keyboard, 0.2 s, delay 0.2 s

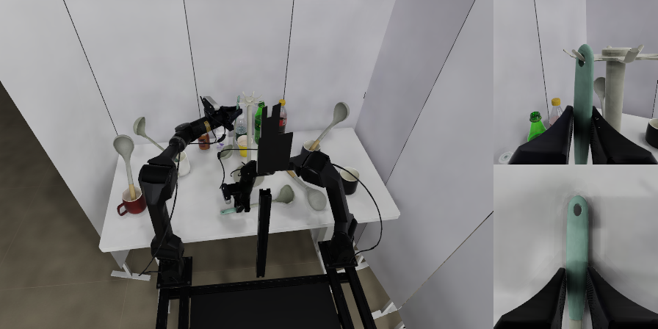R -36 1031 759, -23 97 -8, -29 0 96, 19. L -35 690 964, 84 -7 54, 54 6 -84, 14. Camera 1044, 0 71 70, 100 0 0

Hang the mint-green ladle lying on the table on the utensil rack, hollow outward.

R> x19 L> x14
